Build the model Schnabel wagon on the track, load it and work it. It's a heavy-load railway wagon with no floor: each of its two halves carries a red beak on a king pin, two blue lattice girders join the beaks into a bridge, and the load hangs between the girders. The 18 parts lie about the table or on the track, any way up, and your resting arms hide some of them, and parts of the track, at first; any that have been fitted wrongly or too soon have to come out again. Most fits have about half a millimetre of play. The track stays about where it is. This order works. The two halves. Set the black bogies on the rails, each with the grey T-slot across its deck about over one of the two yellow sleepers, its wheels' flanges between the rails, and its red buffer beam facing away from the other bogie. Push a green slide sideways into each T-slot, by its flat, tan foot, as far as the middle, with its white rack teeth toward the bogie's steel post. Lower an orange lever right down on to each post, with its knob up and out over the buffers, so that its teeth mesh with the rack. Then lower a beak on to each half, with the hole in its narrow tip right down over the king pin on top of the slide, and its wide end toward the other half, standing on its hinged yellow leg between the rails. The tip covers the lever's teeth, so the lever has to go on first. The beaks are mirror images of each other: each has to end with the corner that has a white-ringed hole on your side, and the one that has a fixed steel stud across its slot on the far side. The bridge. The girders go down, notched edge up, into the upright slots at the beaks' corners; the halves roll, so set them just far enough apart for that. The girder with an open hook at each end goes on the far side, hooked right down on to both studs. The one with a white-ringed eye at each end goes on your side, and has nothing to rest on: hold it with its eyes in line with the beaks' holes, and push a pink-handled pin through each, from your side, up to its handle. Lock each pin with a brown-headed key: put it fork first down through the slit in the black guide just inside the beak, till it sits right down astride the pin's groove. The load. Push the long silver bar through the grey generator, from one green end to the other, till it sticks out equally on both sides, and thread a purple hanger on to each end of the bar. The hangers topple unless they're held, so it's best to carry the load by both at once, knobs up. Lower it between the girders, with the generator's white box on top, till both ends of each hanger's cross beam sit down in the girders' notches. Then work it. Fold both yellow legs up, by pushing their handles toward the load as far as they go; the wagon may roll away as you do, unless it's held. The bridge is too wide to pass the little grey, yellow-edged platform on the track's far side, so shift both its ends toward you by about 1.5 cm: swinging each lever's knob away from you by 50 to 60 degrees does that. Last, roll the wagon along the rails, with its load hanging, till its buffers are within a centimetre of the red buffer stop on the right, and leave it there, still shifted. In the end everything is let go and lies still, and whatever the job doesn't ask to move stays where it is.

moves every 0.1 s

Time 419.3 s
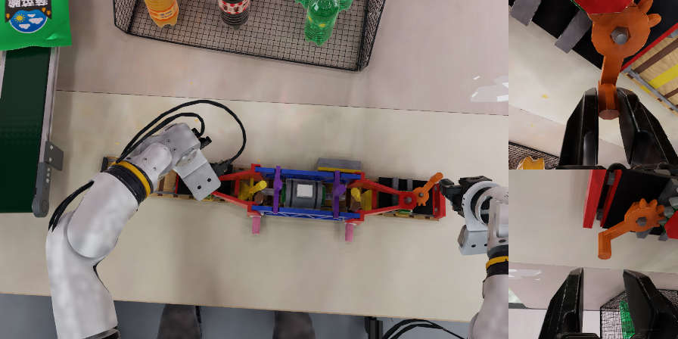C575 R583692298496587550400500493029e567632238 L465705312486597518420500440013e449640268

hold
hold
hold
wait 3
L498500500500500500517
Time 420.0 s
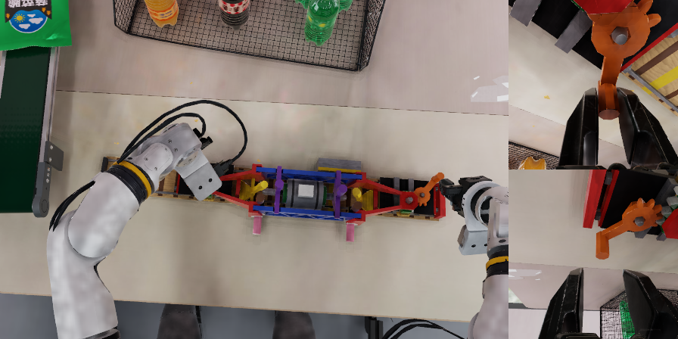C575 R583692298496587550400500493029e567632238 L465705312486597518420500440014e449640268

L498500500500500500517
L498500500501499501513
L496496504502498501500
L497496504
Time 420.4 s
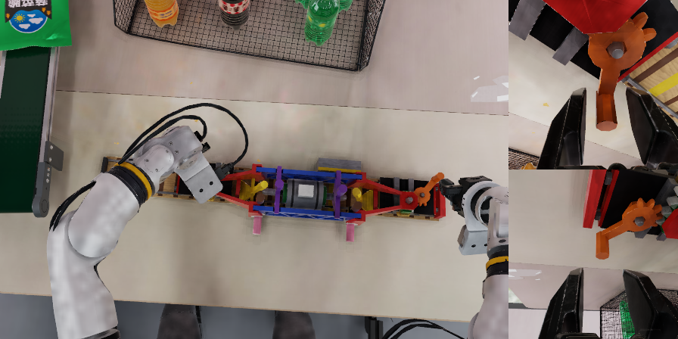C575 R583692298496587550400500493029e567632238 L466706311487598517420499440028e449640268

L497496504
L498497503
L500486500
L502474497
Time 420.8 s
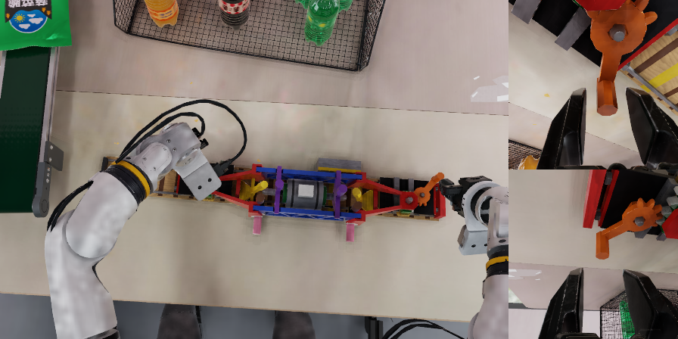C575 R583692298496587550400500493029e567632238 L465702312486597519420500440028e448638267

L504467493
L508468490
L507481492
L505493495
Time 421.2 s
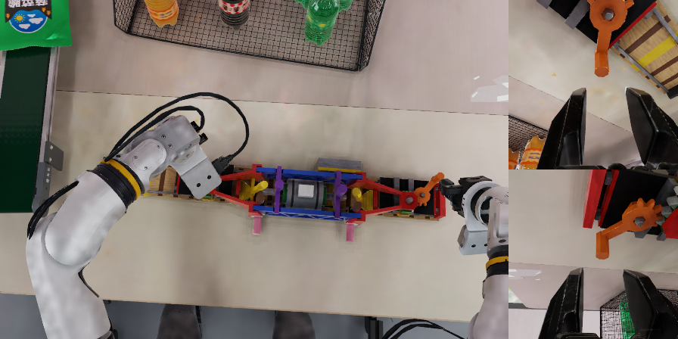C575 R583692298496587550400500493029e567632238 L466692310485597519420500440028e447631266

L503500497
L503500499
L502500499
L503500499
L502501499
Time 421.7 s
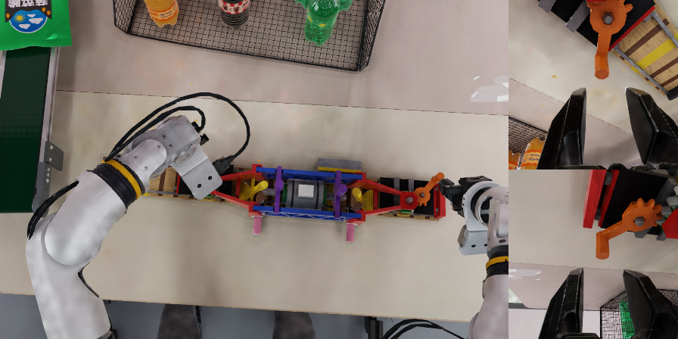C575 R583692298496587550400500493029e567632238 L466692310486597518420500440028e447631266

hold
hold
hold
hold
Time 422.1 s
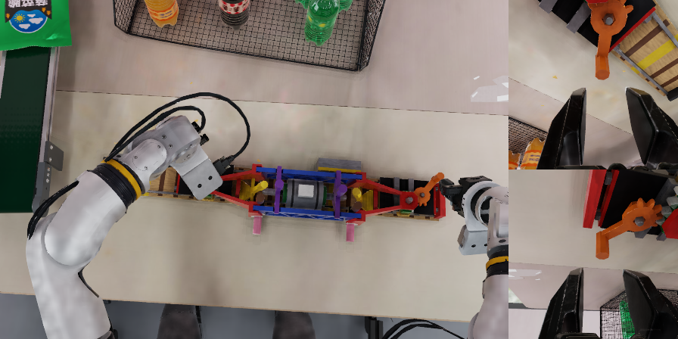C575 R583692298496587550400500493029e567632238 L466692310486597518420500440028e447631266

hold
hold
hold
hold
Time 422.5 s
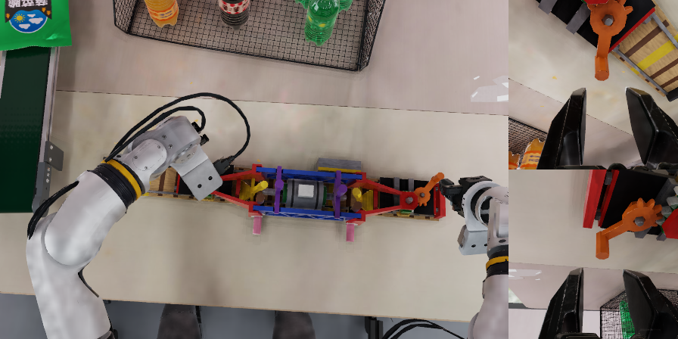C575 R583692298496587550400500493029e567632238 L466692310486597518420500440028e447632266

hold
hold
hold
hold
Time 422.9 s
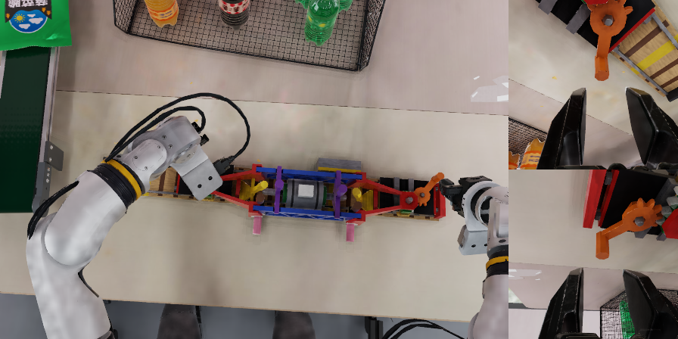C575 R583692298496587550400500493029e567632238 L466692310486597518420500440028e447632266

done
